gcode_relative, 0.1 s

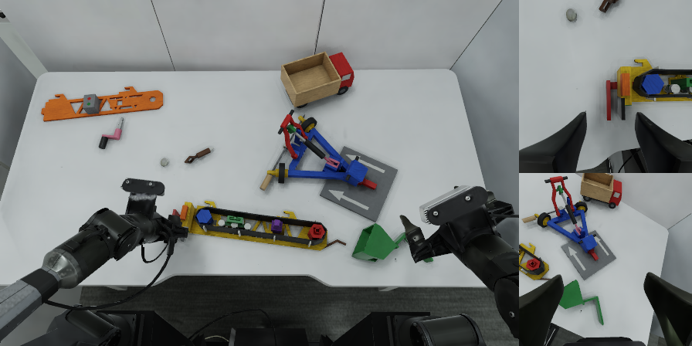R 196 -278 260, 71 11 -69, 41 -87 29, 90. L 211 213 101, 33 -8 -94, -15 -99 4, 54. Camera 2 -3 847, 40 2 -92, 1 -100 -2

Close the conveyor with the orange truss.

T1 G91 G1 X0.0 Y0.0 Z0.0 A0.0 B0.0 C0.0 S90.4
T2 G91 G1 X7.6 Y1.2 Z3.8 A-0.1 B-0.6 C0.3 S54.4
